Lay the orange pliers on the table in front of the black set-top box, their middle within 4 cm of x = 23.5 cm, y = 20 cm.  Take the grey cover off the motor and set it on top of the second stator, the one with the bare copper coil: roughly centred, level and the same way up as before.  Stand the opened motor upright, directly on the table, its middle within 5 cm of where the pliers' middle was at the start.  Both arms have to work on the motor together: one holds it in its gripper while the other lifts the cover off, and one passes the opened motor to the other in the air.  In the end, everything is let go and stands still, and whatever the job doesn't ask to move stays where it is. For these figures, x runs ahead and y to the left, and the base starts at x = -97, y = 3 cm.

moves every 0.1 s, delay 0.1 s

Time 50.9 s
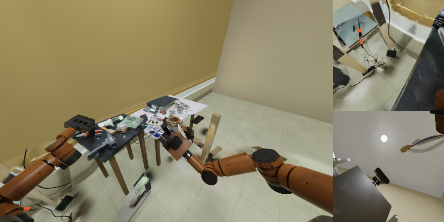C532 R509588354500407464599506485060e612610322 L344650406476597492435490575045e341630281 E500532

L500499507
L500499506500502500500
L500500509500503500500
L500500507
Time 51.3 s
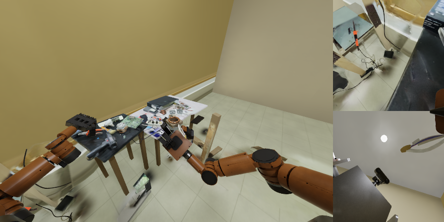C532 R509588354500407464599506485060e612610322 L344650409476597493438490578045e339629283 E500532

L500503505500502500500
L500505505
L499503504500501500500
L500503502
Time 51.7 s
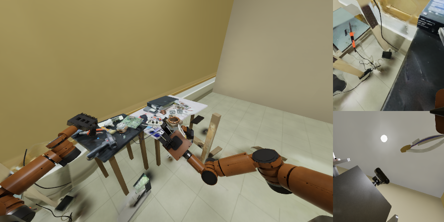C532 R509588354500407464599506485060e612610322 L344652411475597494440490580045e339628284 E500532

L500505500
L500506500
L500505500
L500504500
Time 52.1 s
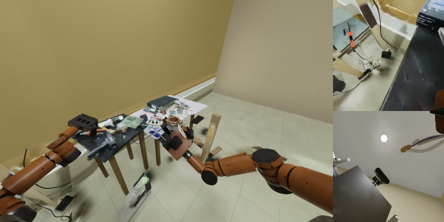C532 R509588354500407464599506485060e612610322 L344654411475597494440490580045e340629284 E500532

L500503500
L500503500
L500503500
L500503500
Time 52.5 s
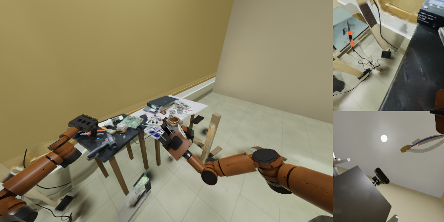C532 R509588354500407464599506485060e612610322 L344656411475597494440490580045e341629283 E500532

L500502500
L500502500
L500502500
L500502500
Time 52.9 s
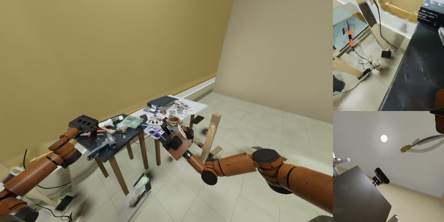C532 R509588354500407464599506485060e612610322 L344657411475597494440490580045e341630283 E500532

L501502500
hold
L500501500
L500502500
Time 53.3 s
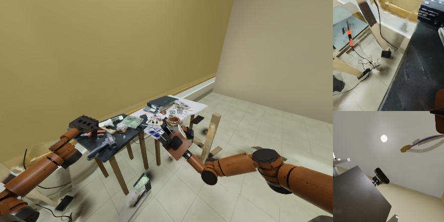C532 R509588354500407464599506485060e612610322 L344657411475597494440490580045e342630283 E500532

L500503500
L500502500
L500502500
hold
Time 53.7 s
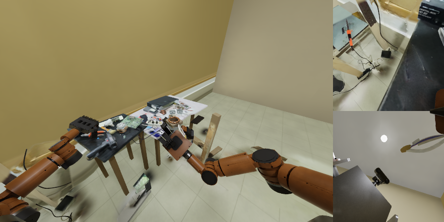C532 R509588354500407464599506485060e612610322 L344658411475597494440490580045e343631283 E500532

hold
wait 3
L500500500500500500505
L500500499500500500505
L500500498500500500512
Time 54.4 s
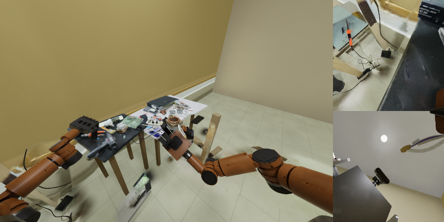C532 R509588354500407464599506485060e612610322 L344658411475597494440490580050e343631282 E500532

L501500497500500500511
L501500498500500500508
L500501499
L500500499500500500511
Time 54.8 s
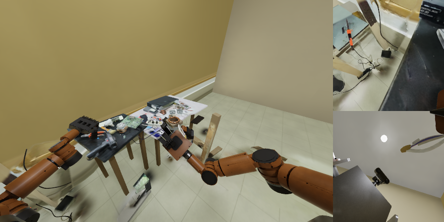C532 R509588354500407464599506485060e612610322 L344658411475597494440490580065e343631282 E500532

L500500499500500500510
hold
hold
hold
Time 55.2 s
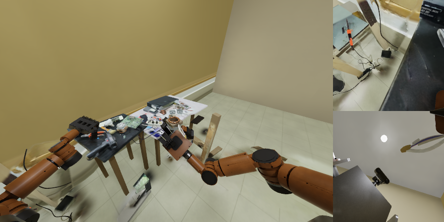C532 R509588354500407464599506485060e612610322 L344658410475597494440490580076e342631282 E500532

hold
L500497500
L500494500
L500491500
L500488500
L500488500
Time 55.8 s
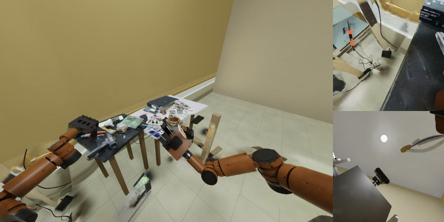C532 R509588354500407464599506485060e612610322 L344655410475597494440490580076e340629282 E500532

L500488500
L500487500500500500508
L500487501500500500508
L500488501500500500509
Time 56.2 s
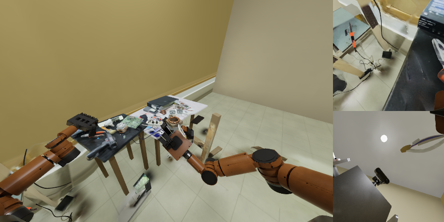C532 R509588354500407464599506485060e612610322 L344650410476597493440490580084e337627284 E500532

L500487500500500500506
L500487500500500501508
L500488500500500501506
L500490501500501500505
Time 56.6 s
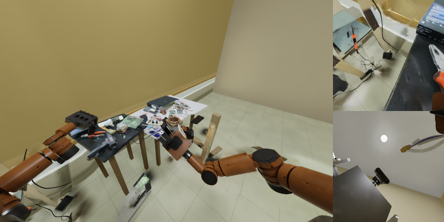C532 R509588354500407464599506485060e612610322 L344644410475597493440490580098e334625286 E500532

L500492501
L500496500
hold
hold
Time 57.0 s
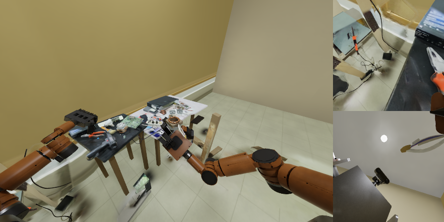C532 R509588354500407464599506485060e612610322 L344642410475597493441490580102e333624287 E500532

hold
L503500501e503501501
L514499504500501497500e506502506
L530498508499504494500e511502512
L544495512498506493500e516501519
L558491514498508491500e520500525
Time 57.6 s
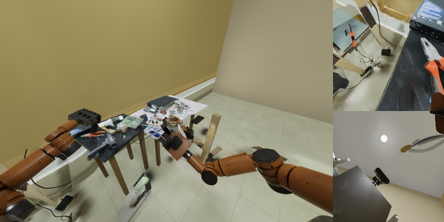C532 R509588354500407464599506485060e612610322 L356642414482598493445496583102e338624293 E500532

L571486515499511490500e525498528
L583479514498514490500e529495532
L593472510498516490500e533491536
L601463505499518490500e535486537
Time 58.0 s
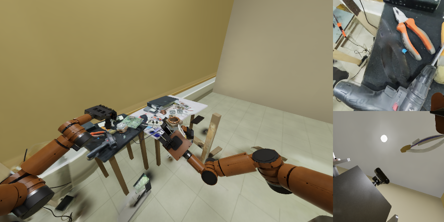C532 R509588354500407464599506485060e612610322 L392634419495600492463506593101e350621306 E500532

L605456497499521492500e537481538
L606448488500523494500e540476538
L606442479502524496500e541470536
L602439469503525497500e540465533
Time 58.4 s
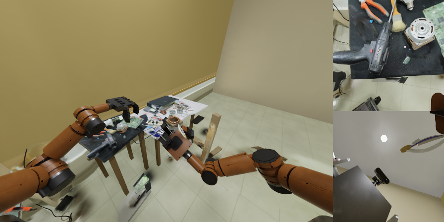C532 R509588354500407464599506485060e612610322 L439613414501600491498509600101e367611322 E500532

L594438460503525499500e539461530
L586439453505525501500e538457526
L576442447507525503500e535456520
L565448443507523505500e533455516
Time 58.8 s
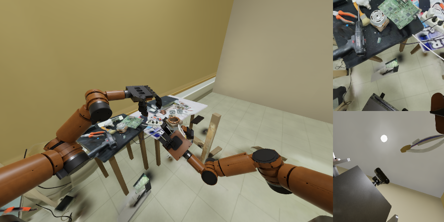C532 R509588354500407464599506485060e612610322 L477587394497600498537503593101e382595333 E500532

L554453443508521505500e530456512
L543461446508519506500e525460507
L534468451507517506500e522463504
L526475457506514505500e518468502
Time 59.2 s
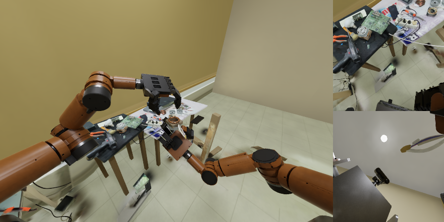C532 R509588354500407464599506485060e612610322 L497571370489599512563498578101e394578337 E500532

L519482465505511504500e513475500
L512487475505508503500e509481499
L506493486503504502500e505489499
L502497495e503496500
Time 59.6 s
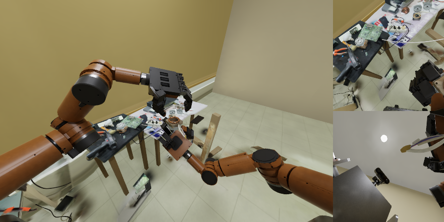C532 R509588354500407464599506485060e612610322 L503565358486597520572496569101e398569337 E500532

hold
hold
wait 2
L500502501
L500505501
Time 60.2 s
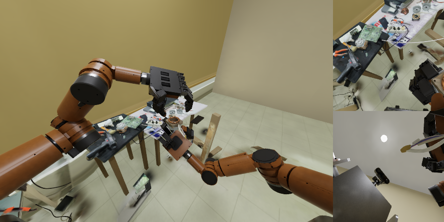C532 R509588354500407464599506485060e612610322 L503565358486597520572496569101e399569337 E500532

L500509500
L500511501
L500511501
L500511501
